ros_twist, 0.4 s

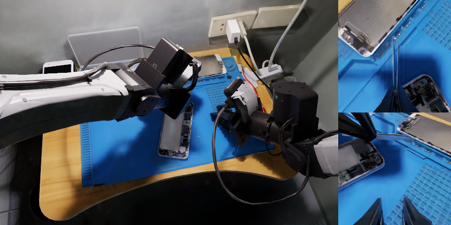R 306 -144 24, 55 63 -55, 75 -67 -1, 24. L 352 -41 34, 44 -37 -82, -64 -77 0, 5. Camera 53 2 548, 44 -4 -90, -4 -100 3

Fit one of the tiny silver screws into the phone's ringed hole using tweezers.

right_twist: {linear: {x: 0.000, y: 0.000, z: 0.000}, angular: {x: 0.00, y: 0.00, z: 0.00}}
right_gripper: {position: 0.024}
left_twist: {linear: {x: 0.001, y: -0.002, z: 0.000}, angular: {x: 0.00, y: 0.00, z: 0.01}}
left_gripper: {position: 0.004}
